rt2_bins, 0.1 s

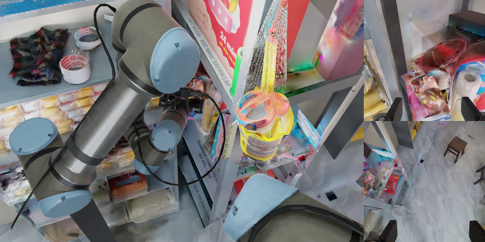R 371 -370 657, 46 0 -89, -1 -100 0, 88. L 483 269 270, 72 52 -46, 59 -81 -1, 73. Camera -20 -288 1197, 37 43 -82, 75 -66 0

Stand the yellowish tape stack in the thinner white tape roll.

0 128 128 128 128 128 128 0 136 123 114 128 125 124 40
